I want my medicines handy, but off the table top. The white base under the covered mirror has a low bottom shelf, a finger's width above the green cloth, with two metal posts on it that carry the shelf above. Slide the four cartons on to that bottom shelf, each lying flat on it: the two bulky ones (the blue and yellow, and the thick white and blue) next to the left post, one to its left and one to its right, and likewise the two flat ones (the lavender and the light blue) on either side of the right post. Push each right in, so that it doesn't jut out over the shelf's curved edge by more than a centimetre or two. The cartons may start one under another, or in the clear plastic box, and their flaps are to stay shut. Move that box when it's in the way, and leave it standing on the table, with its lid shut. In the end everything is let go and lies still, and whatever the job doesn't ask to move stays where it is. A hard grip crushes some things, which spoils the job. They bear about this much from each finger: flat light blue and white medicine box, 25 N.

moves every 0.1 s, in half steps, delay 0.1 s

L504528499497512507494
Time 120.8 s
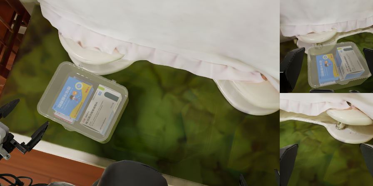C577 R574703248485526595599509513082e544703181 L442682282558527577580499440082e425702227

L508554499492522514494
L513590496487530518488
L517612495485532519488e522506441
L520624486492526512488e541514434
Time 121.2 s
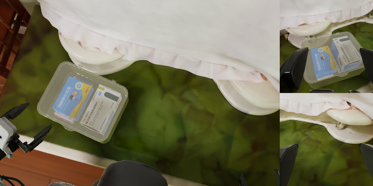C577 R574703248485526595599509513082e544703181 L443693281566535567572498430070e429705221

L523624482501520504488
L523610478511504494488
L521604470515496491488
L517588467522484488488e583516453
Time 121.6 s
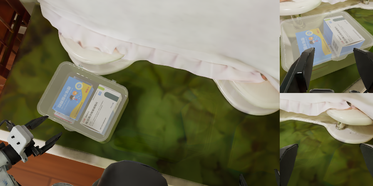C577 R574703248485526595599509513082e544703181 L447715278571533563567495426052e440709211

L513578467526478487488e577506462
Re500500500 L509542480519484493488e540496475
Re500500500 L505512495512494498488e508494486
Re500500500 L502496500507500503488e488488488
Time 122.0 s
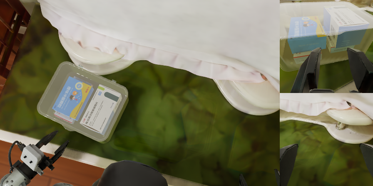C577 R574703248485526595599509513082e544703181 L448728273565521573575497434034e452711205

Re500500500 L502494500504500501488e486488488
L503504493510494496488
Re500500500 L501504496508494497488e503494491
Re500500500 L499504496506496497490e494490491
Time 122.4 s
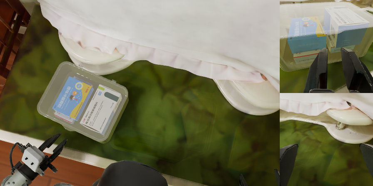C577 R574703248485526595599509513082e544703181 L449728272564518575577498436016e451710203

L501510492507494495492
L501508494507492495494
L501504496504494497495
hold
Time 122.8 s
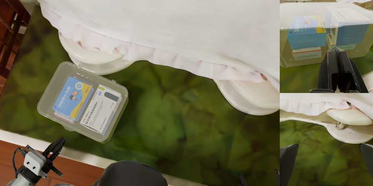C577 R574703248485526595599509513082e544703181 L449730272561514578579498439000e452710203

hold
hold
hold
L500498498502500502504
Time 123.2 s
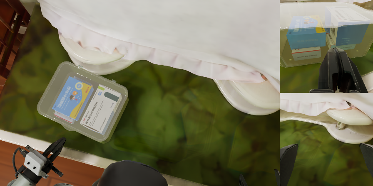C577 R574703248485526595599509513082e544703181 L449730271561514578579498439000e452710203

hold
hold
hold
hold
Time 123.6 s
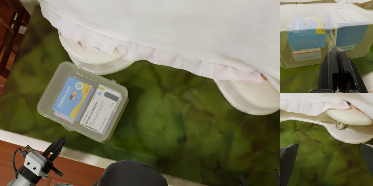C577 R574703248485526595599509513082e544703181 L449730271561514578579499439000e452710203

L507498517
L514496534
L519490539
L518488535
L512476522
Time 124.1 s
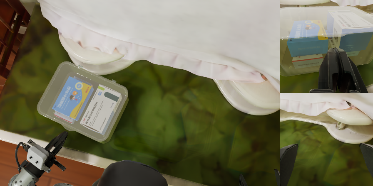C577 R574703248485526595599509513082e544703181 L451729276560513579580498440000e452710204

L508466513
L508456513
L511448518
L515440528506502499500
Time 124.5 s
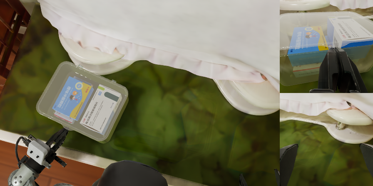C577 R574703248485526595599509513082e544703181 L452724279560514578579498439000e450710203

L520438535508502497500
L526426544511500494500
L529416552515500491500
L532412557514498489500
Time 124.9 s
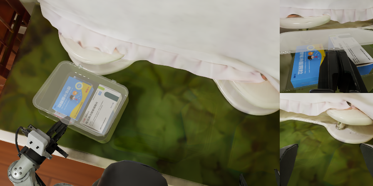C577 R574703248485526595599509513082e544703181 L455712285561509579579498439000e447710206

L531414560512496490500
L534424565507494495500
L535432571504492497500
L538450577500490500500
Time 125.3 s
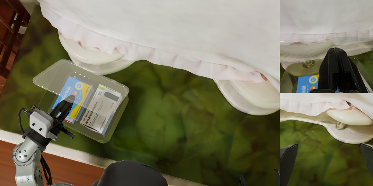C577 R574703248485526595599509513082e544703181 L461697297559500581581499441000e442713216

L540462578498488500500
L537482571496490501500
L531494560496492503500
L523506551496494503500e498496549
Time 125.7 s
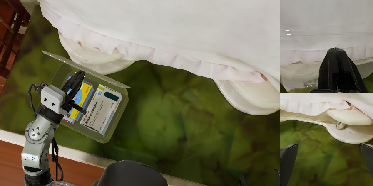C577 R574703248485526595599509513082e544703181 L468690310554499584584498446000e439715233

L516508548499494504500e499494541
L509504531
L503498518
L499494508
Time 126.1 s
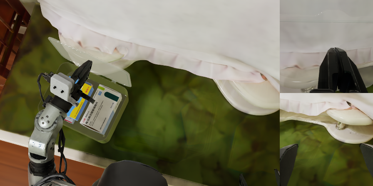C577 R574703248485526595599509513082e544703181 L471692316553502585585497447000e440715239

L499490506
L497490505
L497490505
L499492504
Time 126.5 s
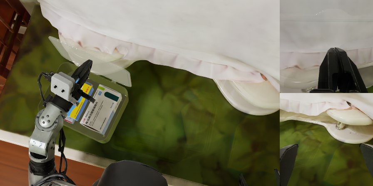C577 R574703248485526595599509513082e544703181 L471692317552502585585498448000e440715239

L498494502
hold
hold
hold
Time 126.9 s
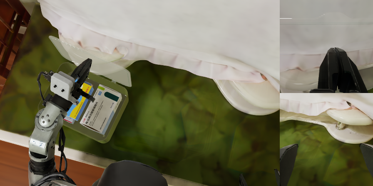C577 R574703248485526595599509513082e544703181 L471692317552501586586499448000e439714239

L480508479498500500500
L458518458496498503500
L456540457481498509516
L466554465468498516516
L467590473444496526540
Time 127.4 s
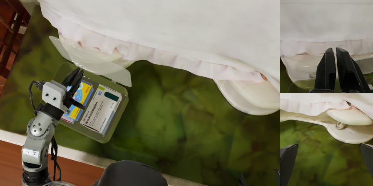C577 R574703248485526595599509513082e544703181 L464698312549510586587500450009e436713233

L463616474429492533535
L463626472423490536540
L462628470425490533524
L471606473438492527524
